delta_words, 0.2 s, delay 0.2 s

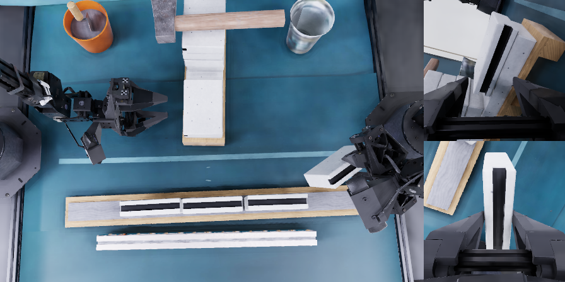R 264 702 90, -35 93 15, -47 -31 82, 30. L -106 754 221, 100 8 1, -8 94 -33, 53. Camera 847, 0 98 20, 100 0 0

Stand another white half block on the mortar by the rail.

R right 5 down 18 near 41 tipnear 5 cw 14 tipright 10 close 12 L right 6 down 8 near 1 tipaway 16 cw 1 tipright 4 open 1
